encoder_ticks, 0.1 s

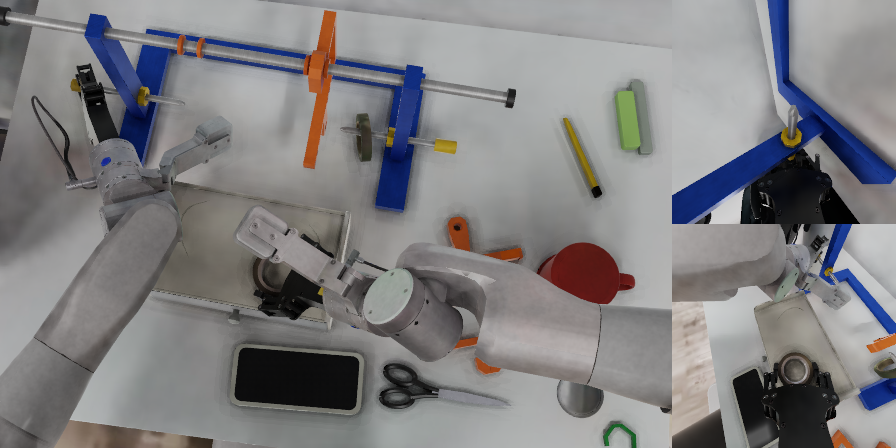R joints 64 27 -92 -112 81 42 -25, 326 106 90, 25 59 -77, 92 -38 1, 61. L joints -10 31 25 -91 79 48 -40, 541 395 59, 76 51 -40, -48 3 -88, 17. Camera 129 14 1100, 25 3 -97, 13 -99 0
2771,2354,998,777,2966,2522,1766,61,1936,2400,2328,1009,2949,2595,1597,17

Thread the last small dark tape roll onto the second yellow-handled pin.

2789,2360,1026,752,3009,2552,1747,20,1937,2401,2328,1008,2949,2596,1597,29
